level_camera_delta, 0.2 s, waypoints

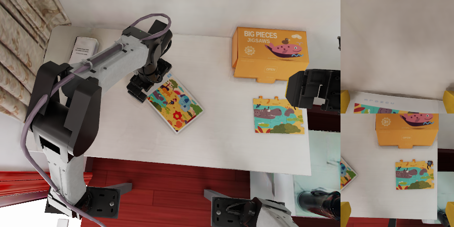R 285 388 152, 2 88 47, 100 1 -6, 94. L -63 686 282, 0 100 0, 59 0 80, 94. Camera 698, 0 97 26, 100 0 0

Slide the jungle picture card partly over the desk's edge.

R500500500 L521500507499517500501
